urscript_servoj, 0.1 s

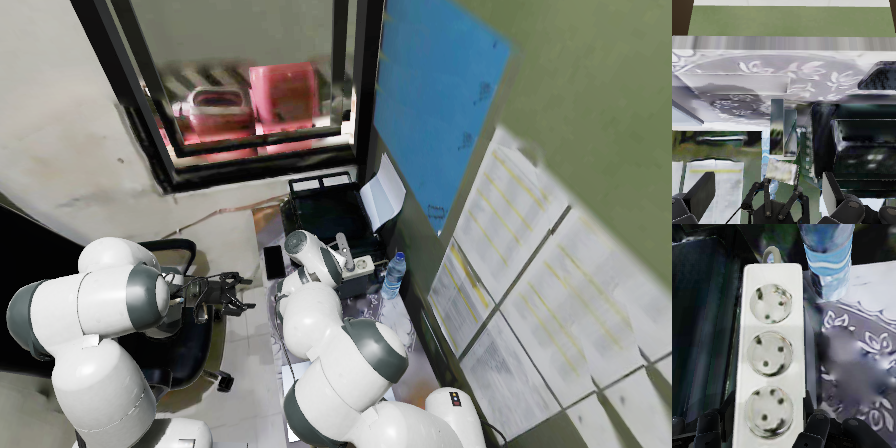R joints 91 39 -63 -121 11 146 101, 569 -67 147, 34 -33 -88, -92 -30 -24, 56. L joints 4 15 11 -141 -81 111 -27, 476 207 142, 25 -86 -44, 96 27 0, 89. Camera -115 -54 1175, 66 0 -75, 2 -100 2
servoj([1.5887, 0.6748, -1.0935, -2.1133, 0.1955, 2.5536, 1.7712]) # right
rq_move(96) # right
servoj([0.0707, 0.2573, 0.1885, -2.4639, -1.4208, 1.9457, -0.4707]) # left
rq_move(0) # left

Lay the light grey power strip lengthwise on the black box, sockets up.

servoj([1.5919, 0.6638, -1.0975, -2.1174, 0.1980, 2.5477, 1.7670]) # right
rq_move(210) # right
